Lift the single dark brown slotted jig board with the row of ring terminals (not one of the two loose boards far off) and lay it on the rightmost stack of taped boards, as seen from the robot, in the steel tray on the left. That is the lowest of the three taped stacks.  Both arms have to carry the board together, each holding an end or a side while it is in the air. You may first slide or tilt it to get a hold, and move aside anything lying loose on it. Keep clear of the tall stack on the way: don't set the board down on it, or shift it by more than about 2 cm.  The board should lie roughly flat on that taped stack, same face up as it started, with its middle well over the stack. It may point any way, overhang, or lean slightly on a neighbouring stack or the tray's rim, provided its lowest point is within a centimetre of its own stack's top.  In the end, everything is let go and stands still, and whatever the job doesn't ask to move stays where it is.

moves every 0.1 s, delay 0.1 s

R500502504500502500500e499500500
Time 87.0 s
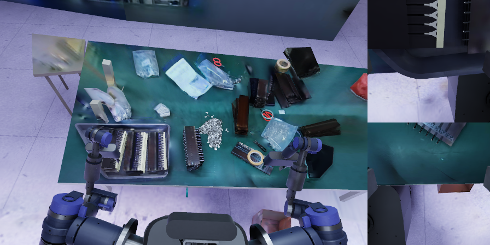C556 R631801376497600502600503498090e638786317 L400799384502600501600498494090e391786328

R496508513501508500500e496500502 L502502499
R496516525502516499500e494500503 L502502499
R496524534502521498500e492500504 L502501499
R495528538502523498500e490499505
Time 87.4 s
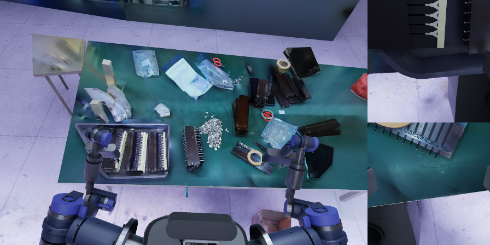C556 R632808386500600504597501475090e637786318 L400799384502600501600498494090e391786328

R495529537503523498500e490499505
R495527532504521498500e491500504
R496522525503516498500e493500503
R496513515502510499500e495499503
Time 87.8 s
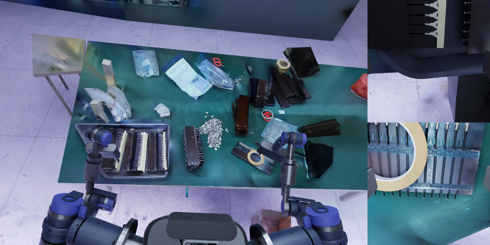C556 R633819399506600508585499447090e634786319 L400799384502600501600498494090e391786328

R496504506501504500500e497500502
R496500500
R496499500
R496499500
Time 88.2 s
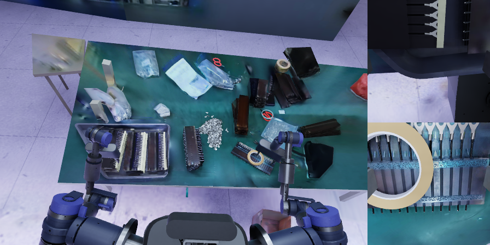C556 R633820401506599508582500443090e634786320 L400799384502600501600498494090e391786328

R496499500
R496499500
R498499499
R499499500
hold
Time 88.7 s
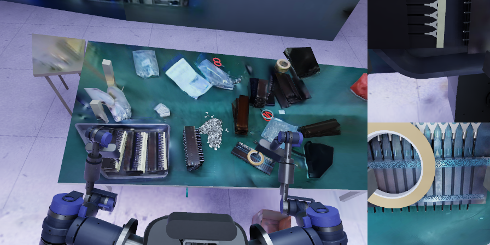C556 R632820401506599509583500444090e633786319 L400799384502600501600498494090e391786328

hold
R499506500500499500495
R499512501500499500495
R500514501500500500491
R500515501500500500491
R500514501500500500491
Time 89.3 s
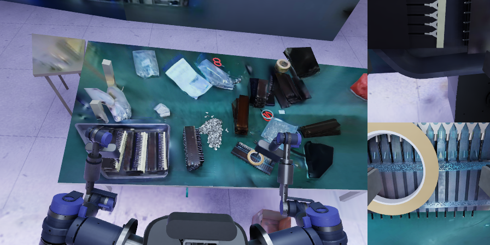C556 R632825402506599509583500444080e633786318 L400799384502600501600498494090e391786328

R500508500500500500491
R500507500500500500491
R500510500500500500491
R500508500500500500491
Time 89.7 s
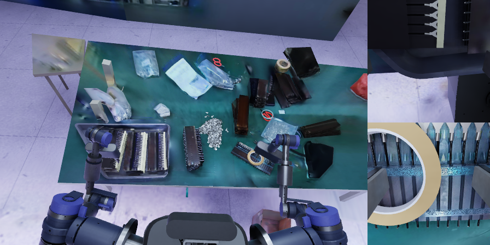C556 R632829402506599509583500444067e633787317 L400799384502600501600498494090e391786328

R500505500500500500491
R500504500500500500491
R500503500500500500491
R500501500500500500491
